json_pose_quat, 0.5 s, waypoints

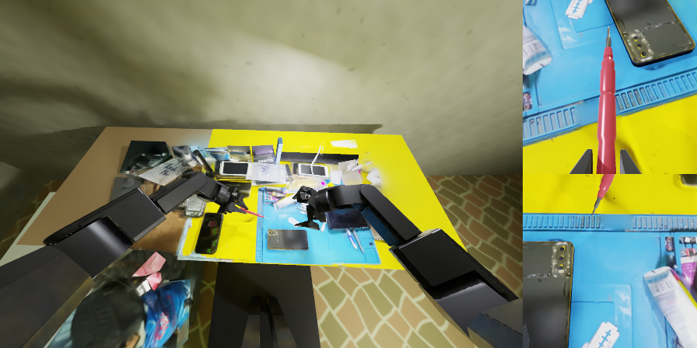R 386 -109 118, 0 67 -74, 100 -2 -2, 98. L 400 86 76, -24 -73 -64, -95 32 -1, 15. Base. Camera 218 24 677, 50 0 -87, 0 -100 1
{"right": {"position": [0.386, -0.109, 0.118], "rotation": [0.257, -0.668, -0.653, -0.249], "gripper": 0.098}, "left": {"position": [0.400, 0.086, 0.076], "rotation": [0.345, 0.525, -0.736, 0.251], "gripper": 0.015}, "base": [0.000, 0.000, 0.000]}

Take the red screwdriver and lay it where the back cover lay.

{"right": {"position": [0.392, -0.114, 0.122], "rotation": [0.252, -0.669, -0.652, -0.252], "gripper": 0.100}, "left": {"position": [0.404, 0.123, 0.050], "rotation": [0.349, 0.511, -0.749, 0.236], "gripper": 0.009}, "base": [0.000, 0.000, -0.001]}
